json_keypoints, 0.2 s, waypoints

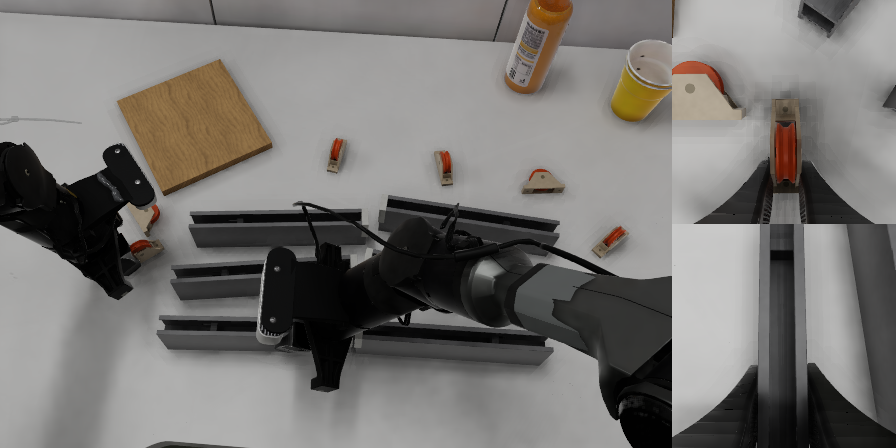R 236 48 37, -5 57 -82, 100 8 0, 21. L 309 247 21, 15 -19 -97, -76 -65 1, 13. Camera 25 -23 687, 47 5 -88, 10 -100 0
{"right": {"points": [241.5, -20.7, 135.5, 215.6, 46.5, 37.3, 256.3, 49.6, 37.2]}, "left": {"points": [291.4, 269.9, 137.4, 296.4, 236.2, 21.1, 321.7, 257.9, 20.7]}}

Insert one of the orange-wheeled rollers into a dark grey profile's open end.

{"right": {"points": [242.6, -21.8, 135.6, 225.0, 45.5, 37.3, 244.9, 47.3, 37.0]}, "left": {"points": [289.8, 270.6, 195.7, 294.5, 239.8, 79.4, 310.8, 251.4, 78.7]}}
